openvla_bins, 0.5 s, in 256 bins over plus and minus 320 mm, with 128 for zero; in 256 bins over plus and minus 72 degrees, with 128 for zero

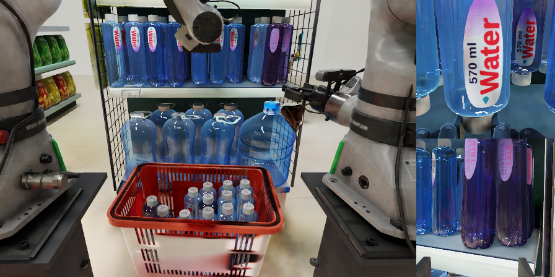R 286 -175 874, -41 -45 79, 91 -15 39, 89. L -32 -425 897, -9 -49 87, -100 3 -8, 30. Camera 735, 1 -92 -39

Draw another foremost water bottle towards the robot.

128 128 128 128 128 128 255 128 132 128 128 128 128 0
